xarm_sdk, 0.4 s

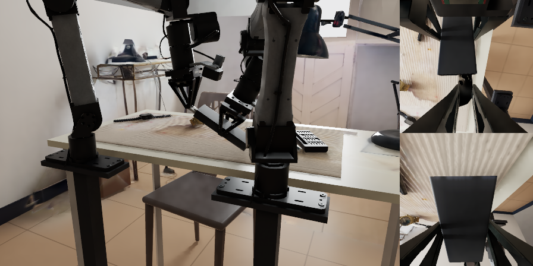R 200 -70 73, 0 47 -88, -99 -10 -6, 71. L 174 24 136, 4 -14 -99, -100 -9 -3, 25. Camera -556 -332 279, 88 39 -27, 41 -91 0
right.set_servo_cartesian([199.9, -70.3, 72.7, -176.2, 27.7, -82.2])
right.set_gripper_position(613)
left.set_servo_cartesian([173.6, 23.5, 136.0, -178.3, -8.0, -85.1])
left.set_gripper_position(219)

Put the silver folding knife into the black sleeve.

right.set_servo_cartesian([199.9, -70.3, 72.7, -176.3, 27.9, -82.2])
right.set_gripper_position(260)
left.set_servo_cartesian([179.1, 13.7, 129.1, -177.2, -7.7, -84.7])
left.set_gripper_position(0)
